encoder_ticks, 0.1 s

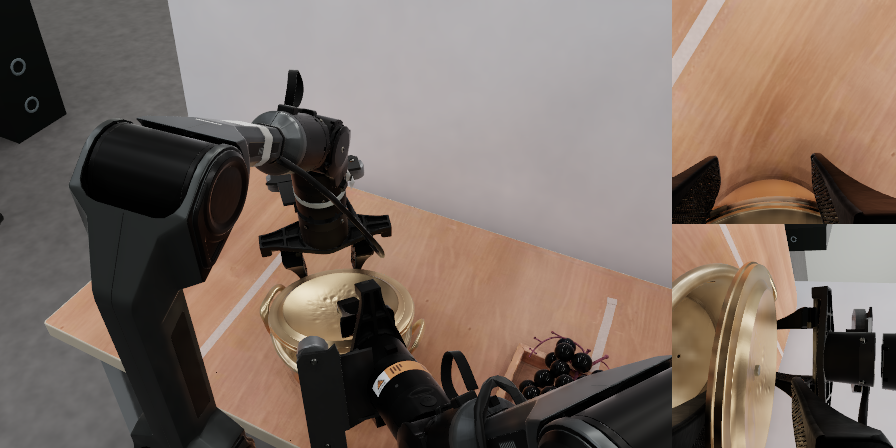R joints 53 81 -12 7 -44 -93, 204 105 114, 62 71 -34, 22 26 94, 35. L joints 5 90 -55 1 48 -32, 308 192 65, 18 2 -98, 60 -79 10, 60. Camera -193 -101 651, 65 37 -66, 49 -87 0
2657,2965,1907,2130,1545,991,35,2101,3074,1426,2055,2595,1681,60

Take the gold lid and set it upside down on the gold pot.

2628,2926,1865,2077,1721,1015,36,2101,3074,1426,2055,2595,1681,60
